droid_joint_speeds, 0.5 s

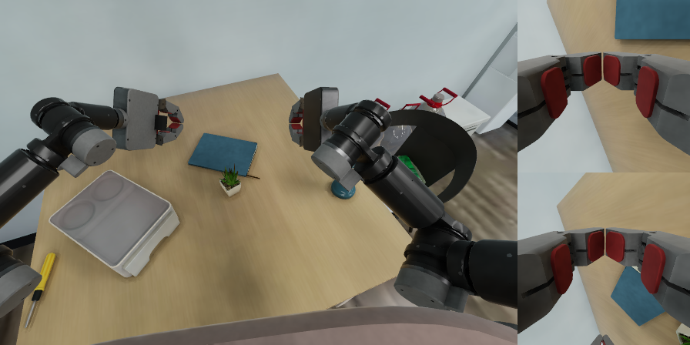R joints -60 110 -135 86 -24 -84 -43, 675 -192 143, 74 8 -66, -67 9 -74, 6. L joints -135 -93 135 -67 -10 57 64, 742 182 127, 69 -29 -66, -61 25 -75, 7. Torso joints 17. Base. Head -7 52. Camera 77 -9 672, 61 -7 -79, -12 -99 0

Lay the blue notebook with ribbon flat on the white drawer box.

[0.00, 0.00, 0.00, 0.00, 0.00, 0.00, 0.00, 0.95, 0.21, -0.10, 0.02, 0.33, 0.27, -0.39, -0.11, 0.94, 0.000, 0.000, 0.000, 0.000, 0.00, 0.00]
